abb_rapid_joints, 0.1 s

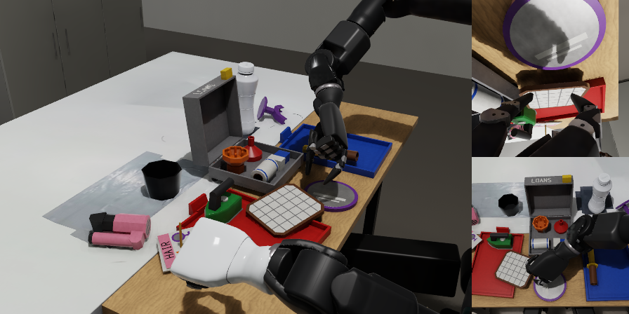R joints -94 -19 118 16 -80 -7 -47, 365 67 59, 19 55 -81, -92 39 5, 45, tips 22 63 204, 17 127 203, 3 68 134, -20 76 137, -43 84 138. L joints -1 36 31 -10 18 -5 -39, 385 402 108, 48 -68 -56, 88 34 33, 0, tips 7 99 181, 9 123 176, 20 97 133, 42 104 129, 65 111 125. Camera 57 906 578, 45 -76 -48, -86 -51 1
T_ROB_R: MoveAbsJ [-93.9,-19.0,117.8,15.5,-79.8,-6.7,-47.4], vmax, fine, tool0;
T_ROB_R: g_MoveTo 44.8;
T_ROB_R: Set_thumb [21.5,63.3,204.3];
T_ROB_R: Set_index [17.4,126.8,202.8];
T_ROB_R: Set_middle [3.3,68.4,134.4];
T_ROB_R: Set_ring [-20.2,76.2,136.7];
T_ROB_R: Set_little [-43.0,84.5,138.0];
T_ROB_L: MoveAbsJ [-0.8,35.7,31.1,-9.8,17.8,-4.9,-39.5], vmax, fine, tool0;
T_ROB_L: g_MoveTo 0.0;
T_ROB_L: Set_thumb [7.5,99.3,180.9];
T_ROB_L: Set_index [8.8,122.9,176.3];
T_ROB_L: Set_middle [19.6,96.7,132.6];
T_ROB_L: Set_ring [41.8,103.6,128.8];
T_ROB_L: Set_little [64.6,110.9,125.4];

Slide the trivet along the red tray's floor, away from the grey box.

T_ROB_R: MoveAbsJ [-95.4,-16.9,118.4,15.2,-81.2,-7.2,-45.6], vmax, fine, tool0;
T_ROB_R: g_MoveTo 50.4;
T_ROB_R: Set_thumb [21.5,63.8,204.3];
T_ROB_R: Set_index [17.3,126.3,202.8];
